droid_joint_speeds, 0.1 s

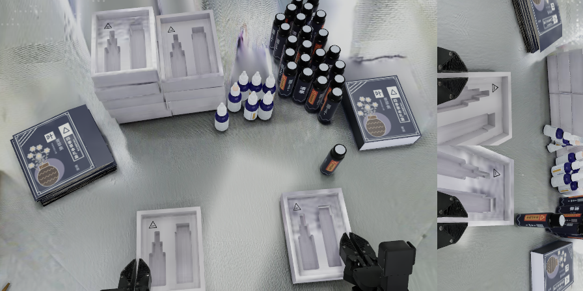R joints 46 -41 6 -139 -45 24 -38, 299 -251 47, 74 0 -67, 0 -100 0, 8. L joints 46 32 -17 -138 26 22 37, 280 183 49, 81 0 -59, -1 -100 0, 9. Camera 159 33 842, 43 -3 -90, -8 -100 0

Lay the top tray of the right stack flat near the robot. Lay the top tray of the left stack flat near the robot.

[-0.04, 0.01, 0.02, 0.01, -0.01, 0.02, -0.02, 0.72, 0.00, -0.05, 0.00, 0.02, 0.03, 0.00, 0.01, 0.72]
